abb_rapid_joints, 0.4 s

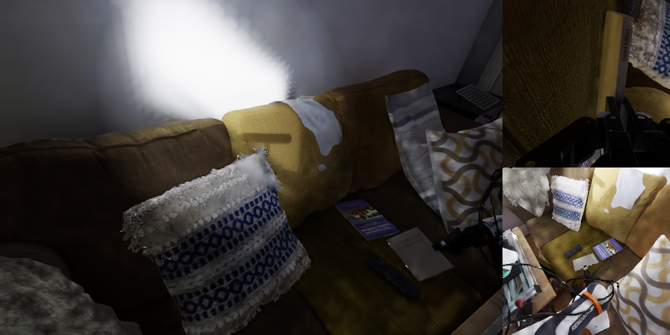R joints -100 89 33 -96 -1 122 -55, 323 -231 223, 36 84 -41, 15 38 91, 8. Camera 71 738 999, 69 -45 -56, -50 -86 8
MoveAbsJ [-99.6,88.5,32.8,-96.1,-1.1,122.5,-55.1], vmax, fine, tool0;
g_MoveTo 8.2;

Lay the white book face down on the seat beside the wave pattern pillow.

MoveAbsJ [-95.9,91.5,30.2,-90.1,3.3,117.6,-58.4], vmax, fine, tool0;
g_MoveTo 0.3;
